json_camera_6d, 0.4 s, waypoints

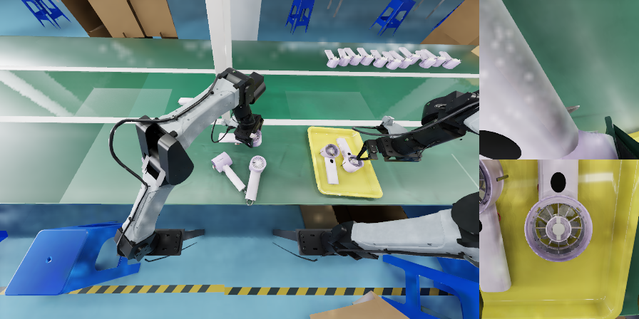R 487 -6 486, 0 37 93, 100 5 -2, 98. L 57 -82 546, 33 50 80, 49 -82 31, 63. Camera 550, 2 -44 -90
{"right": {"position": [0.487, -0.006, 0.486], "rotation": [0.057, -0.929, 0.367, 0.998, 0.053, -0.022], "gripper": 0.098}, "left": {"position": [0.057, -0.082, 0.546], "rotation": [-0.808, -0.285, 0.516, 0.485, -0.819, 0.307], "gripper": 0.063}}

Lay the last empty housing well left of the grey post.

{"right": {"position": [0.487, -0.006, 0.486], "rotation": [0.057, -0.929, 0.366, 0.998, 0.053, -0.022], "gripper": 0.098}, "left": {"position": [0.045, -0.074, 0.532], "rotation": [-0.825, -0.288, 0.486, 0.495, -0.783, 0.375], "gripper": 0.023}}
